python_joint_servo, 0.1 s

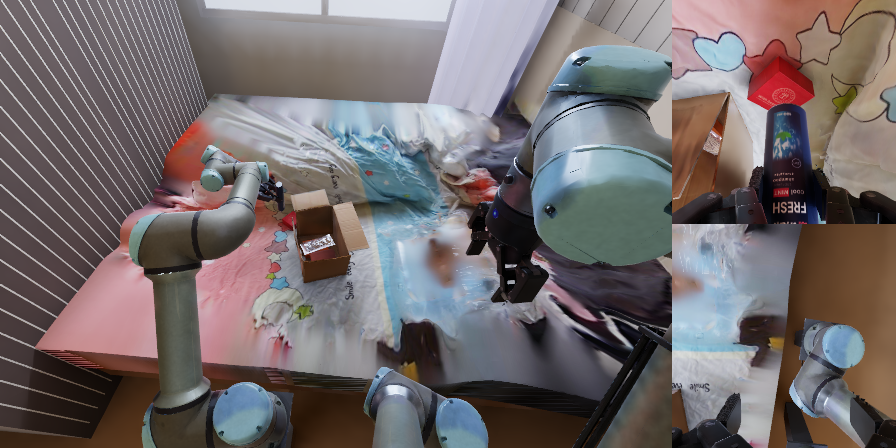R joints 68 -121 71 -41 -94 -120, 171 -189 593, -4 -7 -100, -99 -14 5, 87. L joints 101 -40 58 -100 -139 100, 772 324 169, 7 -75 -65, 100 9 1, 42. Camera -87 53 987, 66 2 -75, 7 -100 3
right.servo_j([1.184, -2.106, 1.242, -0.712, -1.648, -2.091])
right.gripper.move(0.087)
left.servo_j([1.764, -0.706, 1.004, -1.753, -2.428, 1.752])
left.gripper.move(0.042)

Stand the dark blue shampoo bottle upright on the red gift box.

right.gripper.move(0.088)
left.servo_j([1.786, -0.645, 1.014, -1.795, -2.481, 1.765])
left.gripper.move(0.002)
